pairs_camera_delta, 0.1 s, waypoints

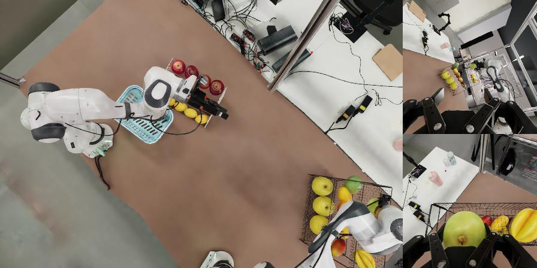R 769 321 1075, 43 8 90, -16 99 -1, 79. L 105 -79 1013, 89 45 12, -3 31 -95, 89. Camera 1563, 0 -11 -99

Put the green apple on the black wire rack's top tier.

R: position x=+1 y=-1 z=+0 rotation rx=-0.3 ry=+0.1 rz=-0.1 grip=-40 | L: position x=+0 y=+0 z=+0 rotation rx=+0.0 ry=-0.4 rz=+0.1
